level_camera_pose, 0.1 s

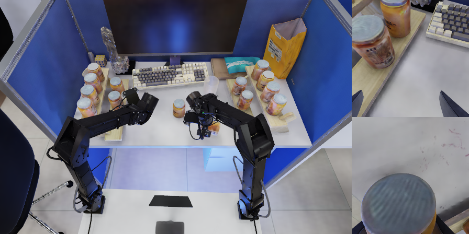R 159 853 529, 25 94 22, 27 -29 92, 64. L -193 799 601, -38 58 72, 89 0 47, 87. Camera 925, 1 83 56, 100 -1 0
R540713382525594522527471592064 L452700400462558572589500547087

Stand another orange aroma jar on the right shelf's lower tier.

R548707386517588545556454569023 L465702399480562576597501525088
